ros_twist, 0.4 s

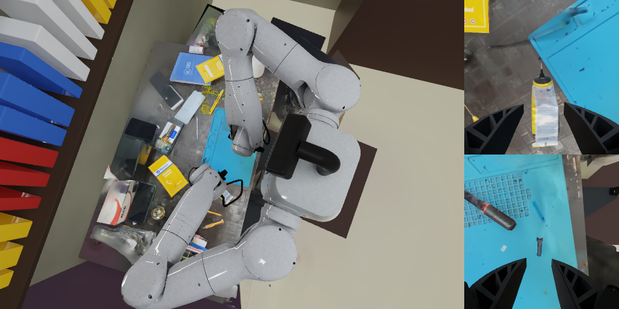R 156 -81 60, 0 -13 -99, -100 0 0, 30. L 210 121 60, 1 0 -100, -38 -92 0, 56. Camera 126 130 1091, 6 -15 -99, -92 -40 0

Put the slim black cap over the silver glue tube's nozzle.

right_twist: {linear: {x: 0.002, y: -0.009, z: -0.050}, angular: {x: 0.00, y: 0.00, z: 0.00}}
right_gripper: {position: 0.031}
left_twist: {linear: {x: 0.011, y: -0.002, z: -0.050}, angular: {x: 0.00, y: 0.00, z: 0.00}}
left_gripper: {position: 0.057}
